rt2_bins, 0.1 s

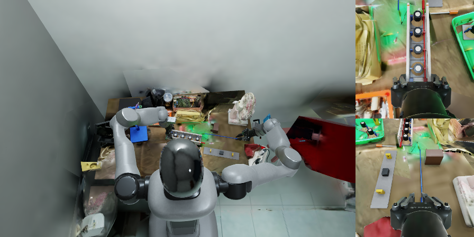R 434 -437 45, 14 56 -82, 97 -25 0, 20. L 503 32 26, -7 -25 -97, -96 27 0, 65. Camera -193 9 1502, 49 -1 -87, -6 -100 -2

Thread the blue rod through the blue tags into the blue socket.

0 129 125 128 128 128 128 203 128 128 128 128 128 128 195
